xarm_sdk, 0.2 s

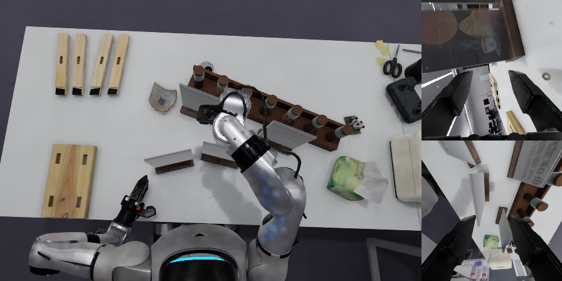R 309 -75 255, 0 -5 -100, 97 -24 2, 50. L 192 161 78, 89 -40 -20, -16 14 -98, 55. Camera 155 2 849, 20 -5 -98, -2 -100 5
right.set_servo_cartesian([308.6, -74.9, 254.7, 179.1, 2.5, 76.0])
right.set_gripper_position(498)
left.set_servo_cartesian([191.8, 161.4, 77.9, -101.7, 3.8, -114.9])
left.set_gripper_position(554)

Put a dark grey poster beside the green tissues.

right.set_servo_cartesian([296.8, -49.0, 237.8, 179.9, 4.3, 75.5])
right.set_gripper_position(510)
left.set_servo_cartesian([191.8, 161.3, 77.8, -101.7, 3.7, -115.0])
left.set_gripper_position(564)
